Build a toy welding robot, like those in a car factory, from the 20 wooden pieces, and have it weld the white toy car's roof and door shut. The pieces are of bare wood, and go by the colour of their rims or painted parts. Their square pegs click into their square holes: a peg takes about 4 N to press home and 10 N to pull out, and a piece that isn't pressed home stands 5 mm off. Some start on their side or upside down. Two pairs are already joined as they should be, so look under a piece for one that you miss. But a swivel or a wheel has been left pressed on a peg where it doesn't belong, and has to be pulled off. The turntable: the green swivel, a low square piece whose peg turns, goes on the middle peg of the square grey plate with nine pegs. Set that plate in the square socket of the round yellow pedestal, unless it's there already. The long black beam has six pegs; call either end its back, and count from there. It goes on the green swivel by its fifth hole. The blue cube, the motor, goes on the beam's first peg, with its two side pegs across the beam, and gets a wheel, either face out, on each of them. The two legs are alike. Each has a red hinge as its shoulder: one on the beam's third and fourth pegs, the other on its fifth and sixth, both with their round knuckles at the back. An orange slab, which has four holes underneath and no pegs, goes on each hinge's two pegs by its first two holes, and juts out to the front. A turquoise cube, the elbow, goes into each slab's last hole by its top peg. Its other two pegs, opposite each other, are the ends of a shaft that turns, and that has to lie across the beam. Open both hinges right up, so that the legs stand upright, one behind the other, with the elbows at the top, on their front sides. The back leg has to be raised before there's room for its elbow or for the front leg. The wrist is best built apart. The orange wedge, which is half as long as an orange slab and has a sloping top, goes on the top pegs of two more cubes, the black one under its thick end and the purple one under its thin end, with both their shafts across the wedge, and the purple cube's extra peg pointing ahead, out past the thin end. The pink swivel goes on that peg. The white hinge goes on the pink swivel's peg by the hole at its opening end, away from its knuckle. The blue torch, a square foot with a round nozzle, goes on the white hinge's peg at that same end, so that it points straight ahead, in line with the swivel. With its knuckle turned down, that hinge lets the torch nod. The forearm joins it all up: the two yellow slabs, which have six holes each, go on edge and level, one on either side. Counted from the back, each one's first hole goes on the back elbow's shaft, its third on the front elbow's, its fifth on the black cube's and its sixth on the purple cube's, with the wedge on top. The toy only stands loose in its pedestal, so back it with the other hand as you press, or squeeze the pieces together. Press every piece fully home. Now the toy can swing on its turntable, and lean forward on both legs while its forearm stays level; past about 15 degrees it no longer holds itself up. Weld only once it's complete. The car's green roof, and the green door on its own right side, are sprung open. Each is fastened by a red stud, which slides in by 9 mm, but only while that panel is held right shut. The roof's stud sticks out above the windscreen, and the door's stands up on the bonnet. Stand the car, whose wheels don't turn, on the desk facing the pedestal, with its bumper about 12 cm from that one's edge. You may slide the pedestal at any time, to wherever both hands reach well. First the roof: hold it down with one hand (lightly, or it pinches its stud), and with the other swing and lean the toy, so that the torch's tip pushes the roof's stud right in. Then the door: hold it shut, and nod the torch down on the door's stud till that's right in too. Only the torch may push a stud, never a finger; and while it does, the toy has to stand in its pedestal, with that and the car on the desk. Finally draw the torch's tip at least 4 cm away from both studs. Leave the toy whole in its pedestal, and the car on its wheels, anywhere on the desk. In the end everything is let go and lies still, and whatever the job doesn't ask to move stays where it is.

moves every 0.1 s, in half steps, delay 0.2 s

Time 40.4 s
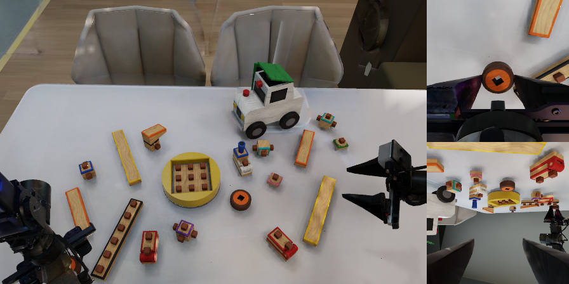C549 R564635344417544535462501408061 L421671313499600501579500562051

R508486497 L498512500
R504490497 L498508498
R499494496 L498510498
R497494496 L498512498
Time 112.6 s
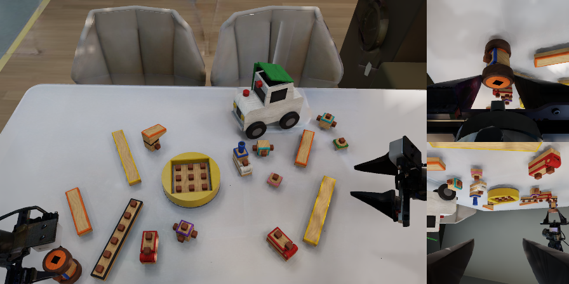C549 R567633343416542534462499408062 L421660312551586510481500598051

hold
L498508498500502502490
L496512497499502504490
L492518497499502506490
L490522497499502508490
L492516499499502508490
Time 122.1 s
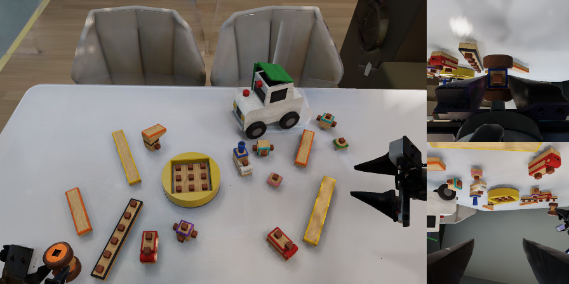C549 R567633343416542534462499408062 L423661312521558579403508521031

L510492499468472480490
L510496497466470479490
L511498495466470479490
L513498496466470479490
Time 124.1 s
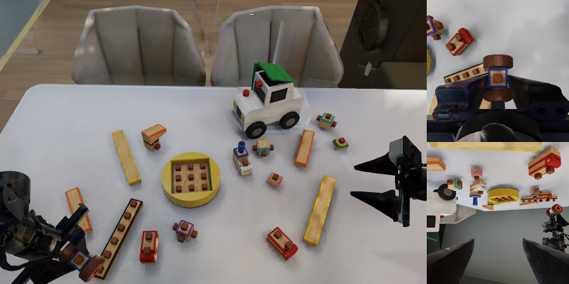C549 R567633343416542534462499408062 L435655313529595509442525423031

L519502496466472483490
L518502498466474481490
L514504498468476482490
L511504495470476484490
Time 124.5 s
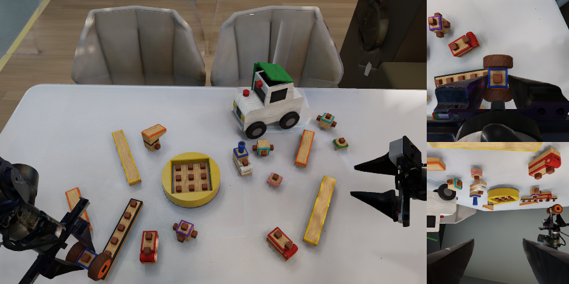C549 R567633343416542534462499408062 L438656313538593497456515411031

L507510495479484489490
L504514497487490494490
L502514498492496497490
L500512500
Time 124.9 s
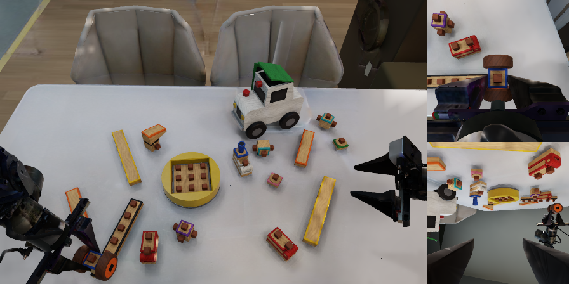C549 R567633343416542534462499408062 L441658313548587487470503405031

L500514500
L500514502
L499514504
L497508504
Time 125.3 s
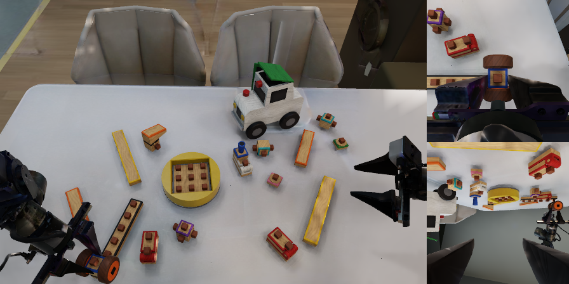C549 R567633343416542534462499408062 L441661312549586485471501404031

hold
hold
hold
L498496502501500504490
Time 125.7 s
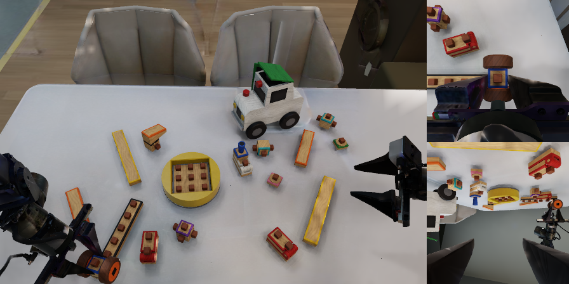C549 R567633343416542534462499408062 L441663312549586486471501404031

L498496500503500508490
L496496501502500512490
L494498501502500512490
L494500501503498510490
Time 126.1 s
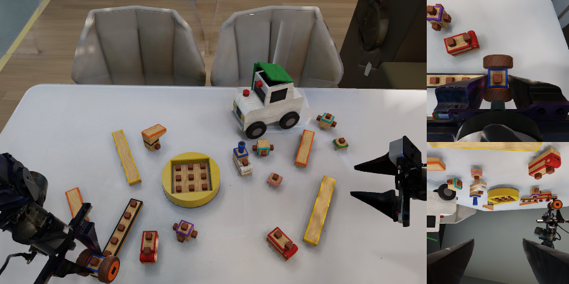C549 R567633343416542534462499408062 L441662313547587487471501404031

L496500499
hold
hold
hold
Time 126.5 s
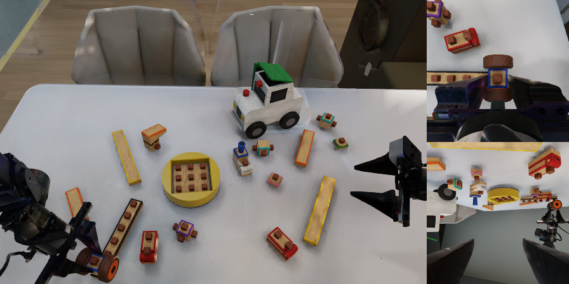C549 R567633343416542534462499408062 L440662313543590489472502404031

hold
hold
hold
hold
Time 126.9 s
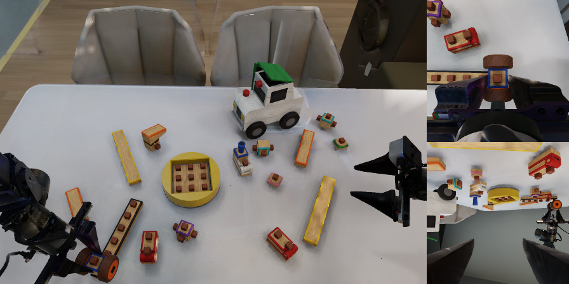C549 R567633343416542534462499408062 L440662313542590489472502404031

L498502500498502500490
L496504501
L496508501
L496510501
L496514501
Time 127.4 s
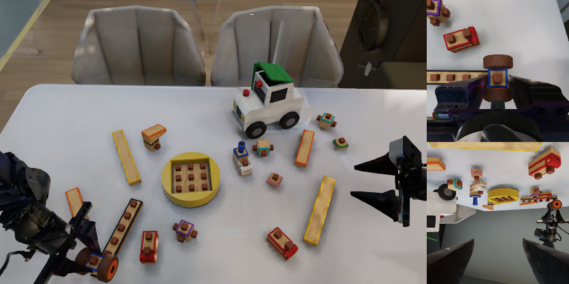C549 R567633343416542534462499408062 L440662313542590488472501404031

L497516504
L498510502
L496508503
L496508503
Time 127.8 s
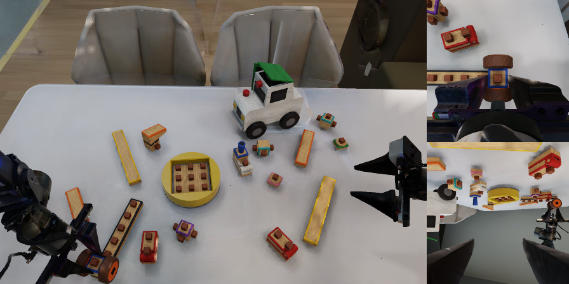C549 R567633343416542534462499408062 L440664313543590487472500404031

L496508503
L496508503
L496508503
L496508501
L496508501
L496508501
L496508501
L496508501
L496508501
L496508501
L492512503501502504490
L489518505503502506490
L487520506503502506490
L487518506503502508490
L487518506503502508490
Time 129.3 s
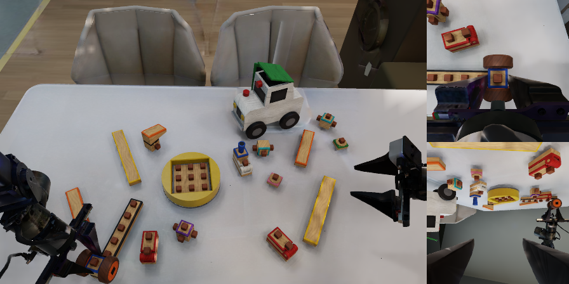C549 R567633343416542534462499408062 L440664313544589487472500404031

L487518506503504508490
L487518506505504509490
L487518506505504509490
L487518506505502511490
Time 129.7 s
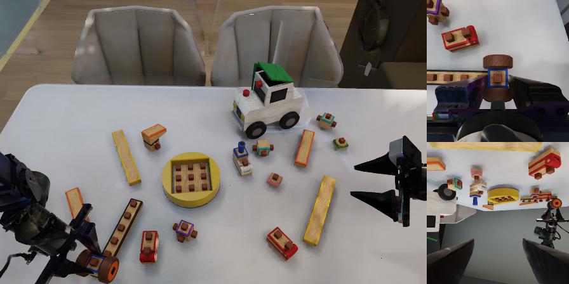C549 R567633343416542534462499408062 L440664313544589487473500404031

L487518506505502511490
L487518506505504509490
L487518506505504509490
L487518506503502508490
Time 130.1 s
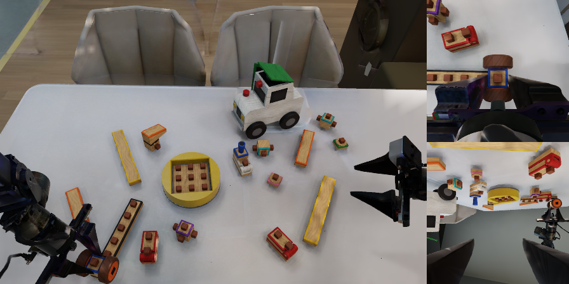C549 R567633343416542534462499408062 L440664313544589487472500404031

L487518506503502508490
L487518506505502509490
L487518506505504509490
L491510505503502506490
L496500503500500502490
L494500503
L494502503
L496500503
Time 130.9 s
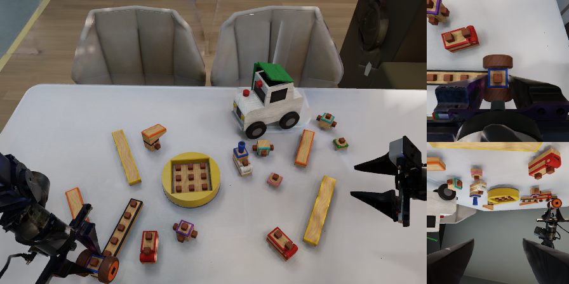C549 R567633343416542534462499408062 L440664313544589487472500404031

L497500504
L496500503
hold
L500500502
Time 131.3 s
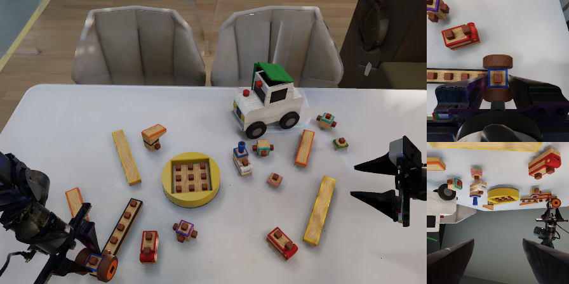C549 R567633343416542534462499408062 L439664314543589487472500404031

hold
L500502500
L502504498
hold
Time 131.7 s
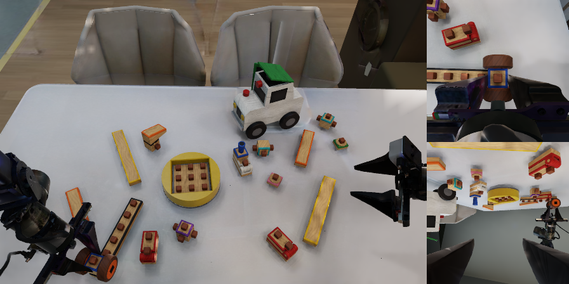C549 R567633343416542534462499408062 L439664314543589487472500404031

hold
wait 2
L498506500
L496512501502500502490
L496510501
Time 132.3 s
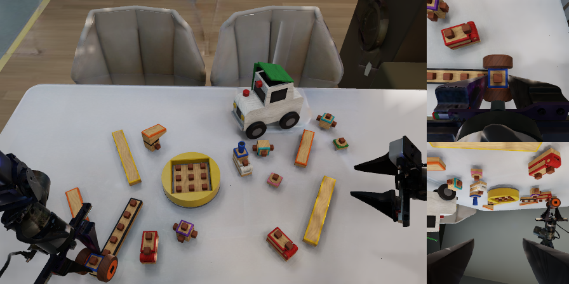C549 R567633343416542534462499408062 L439665314543589487472500404031

L492514503501502504490
L490518503501502506490
L490518503501502508490
L490514503501502508490
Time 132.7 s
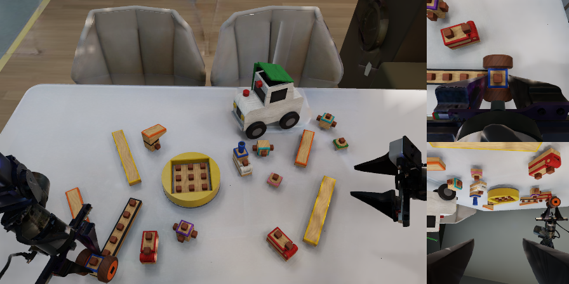C549 R567633343416542534462499408062 L439666314544589488472501404031

L490512503501500508490
L489510505501500508490
L489510505501500506490
L490512503501500508490
L489510505501500508490
L489510505501500508490
L489510505501500508490
L489510505501500508490
L490512503501500508490
L490512503501500508490
L489510505501500508490
L489510505501500508490
L492508503501500504490
L496504501
L498502500500500500490
L500498500500500498490
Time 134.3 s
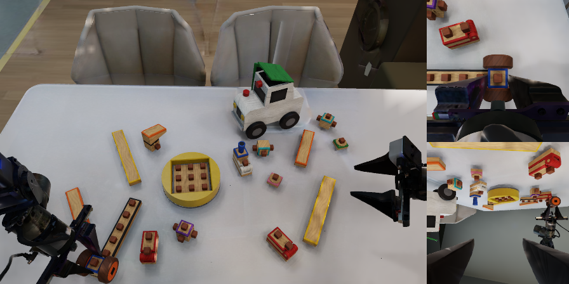C549 R567633343416542534462499408062 L439667314544589488472501404031

L502498500500500498521
L502500500500500498521
L500500500500500498518
hold
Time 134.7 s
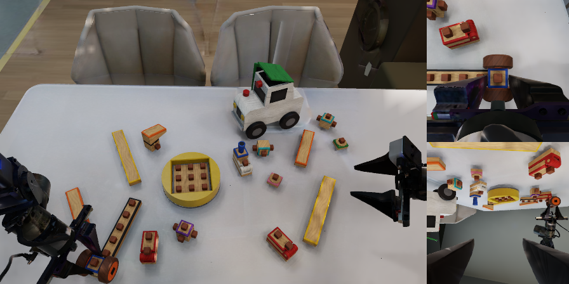C549 R567633343416542534462499408062 L439667314544589488472501404040

hold
hold
hold
L494484503
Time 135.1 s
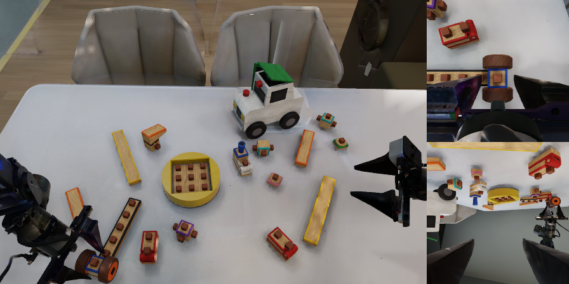C549 R567633343416542534462499408062 L439667314544589488472501404051

L485468504
L478448515500494500500
L474436527500488500500
L482438544498478500500
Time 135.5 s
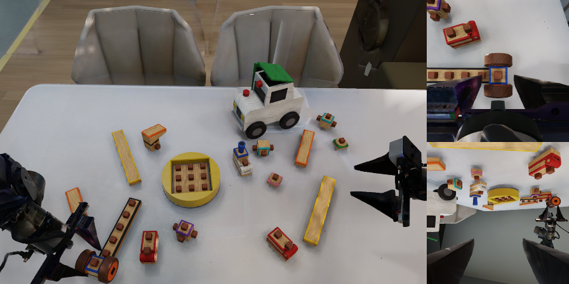C549 R567633343416542534462499408062 L437663315545589489472502404051

L493444556498472498500
L502456561496468497500
L507464566498468498500
L513472570498468498500
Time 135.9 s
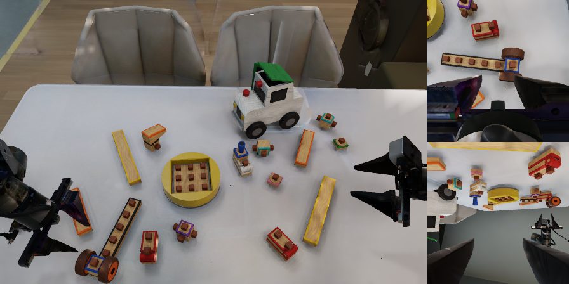C549 R567633343416542534462499408062 L433652324546589496485503401051

L514476575498468498500
L513484556498476498500
L515490554496474497500
L514492564498472498500
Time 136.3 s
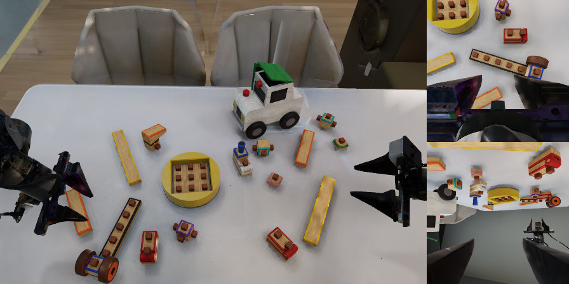C549 R567633343416542534462499408062 L435648337547588504502503400051

L514492558500476498500
L514494558500474498500
L515496567500470498500
L520496577500468498505
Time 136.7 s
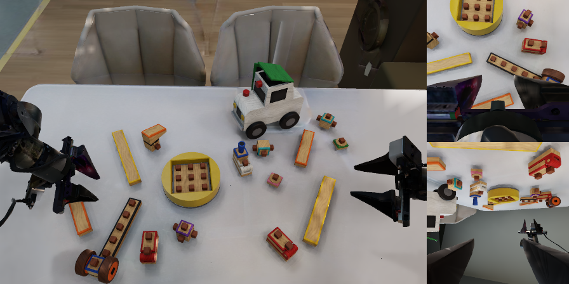C549 R567633343416542534462499408062 L437646347547588510517502401051

L522498580500468498505
L522500580500468498500
L520502577500468498500
L514504560500474500500
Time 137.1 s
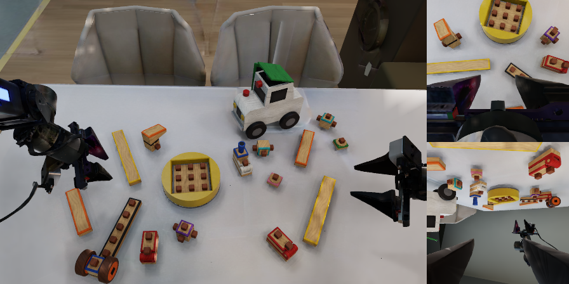C549 R567633343416542534462499408062 L441645360545587518534502406055

L514506560500472500500
L517508571500470500500
L515506554500476500500
L515506552500476500500
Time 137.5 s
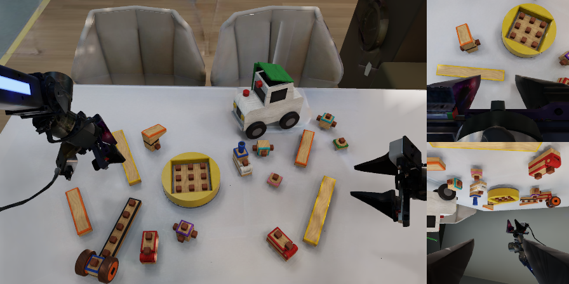C549 R567633343416542534462499408062 L444646372543587525549501413055

L518510563498472500500
L520514573500468500500
L525518568500468498500
L517514553500474498500
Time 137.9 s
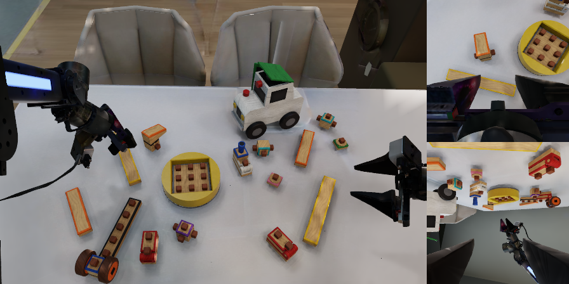C549 R567633343416542534462499408062 L448647386538587533564501423055

L512516544500480500500
L509518538500484500500
L512520532500488500500
L511518526498490500500
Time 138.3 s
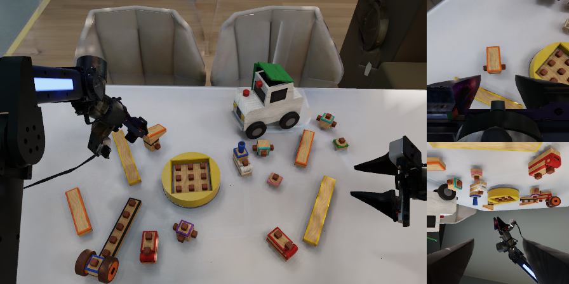C549 R567633343416542534462499408062 L451650395534586538573501432055

L508512519500492500500
L507514511
L505516511
L505516511
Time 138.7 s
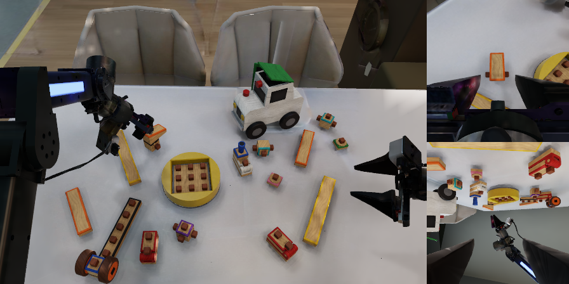C549 R567633343416542534462499408062 L453653400532586539577500436055

L507516511
L507514511
L505512507
L501506504
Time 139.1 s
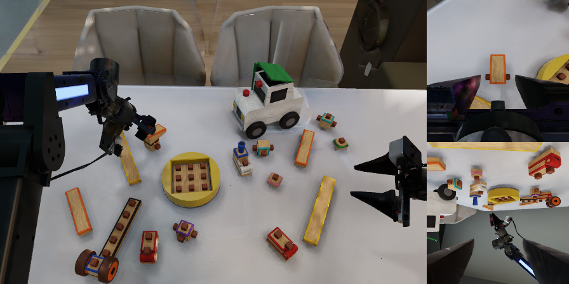C549 R567633343416542534462499408062 L454655401532586540577501437055

L499504504
L500504502
L500504502
L500504502
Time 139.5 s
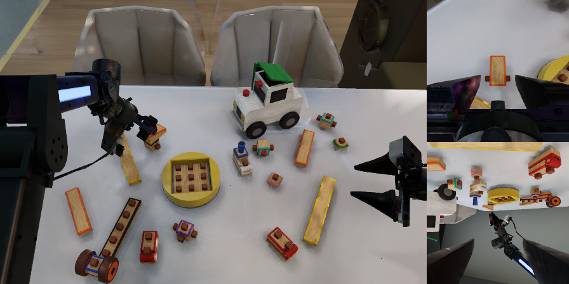C549 R567633343416542534462499408062 L455656402532586540577501437055

hold
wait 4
L505512505
L509524511
L507520505
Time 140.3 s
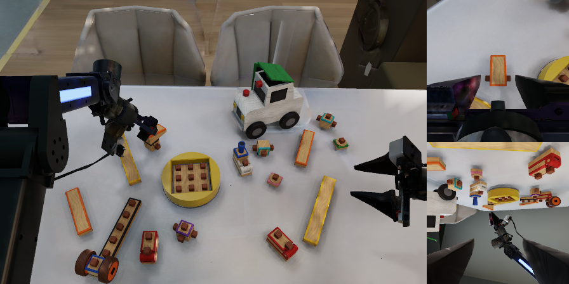C549 R567633343416542534462499408062 L455657402531586540578501437055

L507518505
L505514509
L505518507
L506516503
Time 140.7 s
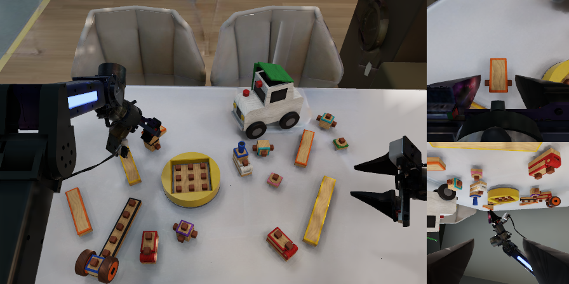C549 R567633343416542534462499408062 L456660404531586540578501437055

L505514505
L505514505
L506514503
L504512503
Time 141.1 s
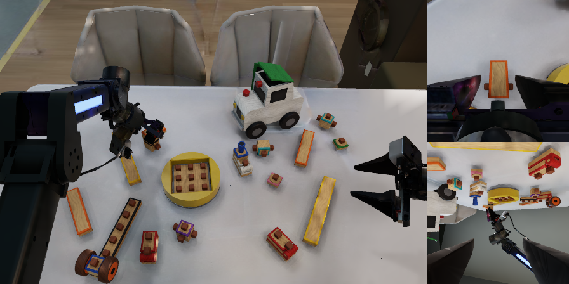C549 R567633343416542534462499408062 L457663405531586540578501437055

L502506500498500500460
L500502498498500500460
L500500498498500500460
L500500498500500500469
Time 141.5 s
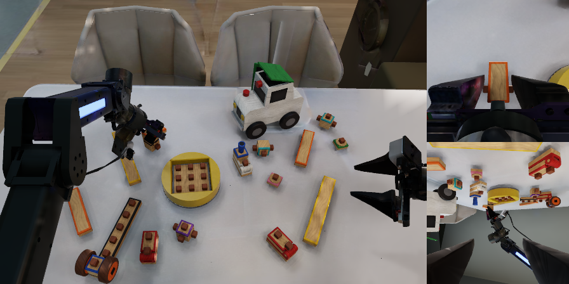C549 R567633343416542534462499408062 L458665406531586540578501437042

L500500498500500500469
L500502498500500500469
hold
hold
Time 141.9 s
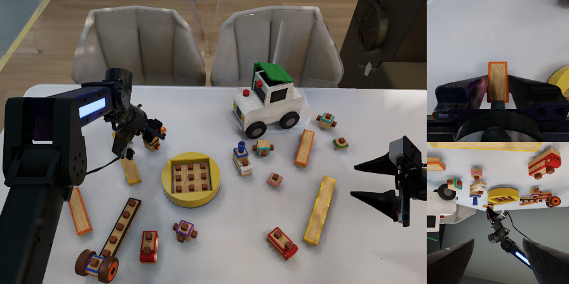C549 R567633343416542534462499408062 L458665406531586540578501437031

hold
hold
L500484500
L500468498
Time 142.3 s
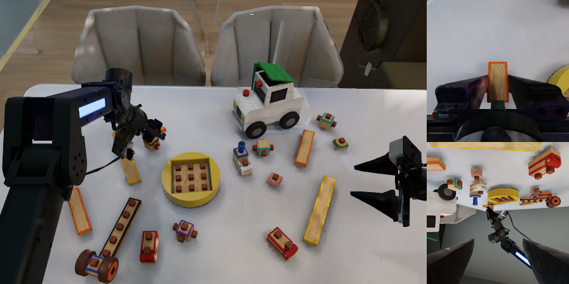C549 R567633343416542534462499408062 L458665406531586540578501437031

L503456490499506504490
L508450487501512506490
L511460481500524512490
L511472477500534516490
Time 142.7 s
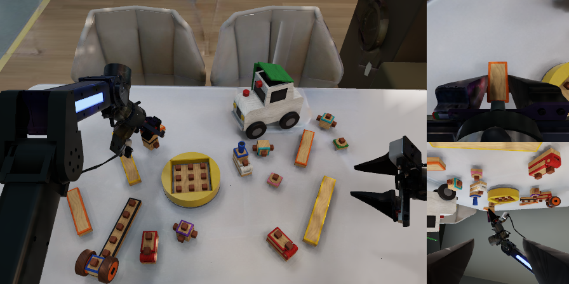C549 R567633343416542534462499408062 L458660404531587538577501436031

L512478471498540518490
L512472471500540518490
L512468469500542518490
L512470467500542518490
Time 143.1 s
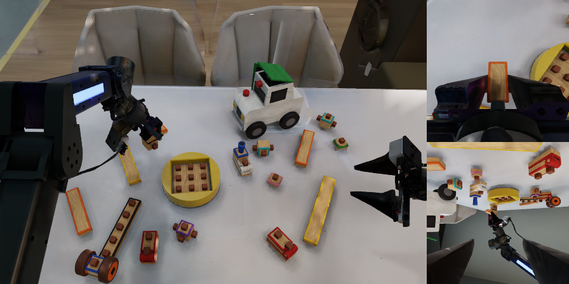C549 R567633343416542534462499408062 L460657399530590531565505424031

L513480465498542516490
L510482469498544516490
L510482469498544516490
L510478467498544514490
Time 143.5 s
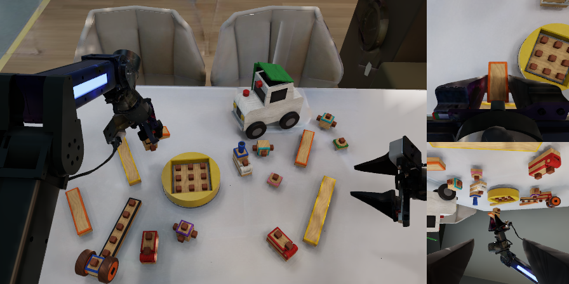C549 R567633343416542534462499408062 L464652393528594522540509409031

L512478467498544512490
L512478469498544512490
L510482467498544512490
L510480469498544512490
